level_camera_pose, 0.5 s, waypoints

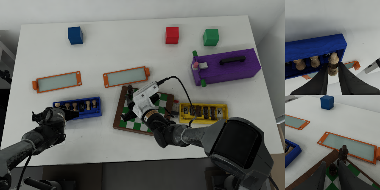R -46 786 305, -51 48 72, 82 2 57, 18. L -305 806 261, -29 80 53, -96 -24 -15, 15. Camera 853, 0 93 37, 100 0 0
R488697326449548572582502557018 L424701315471580553404476485015

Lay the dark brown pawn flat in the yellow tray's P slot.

R488701326450550571582501557018 L424705316470582548405473487000
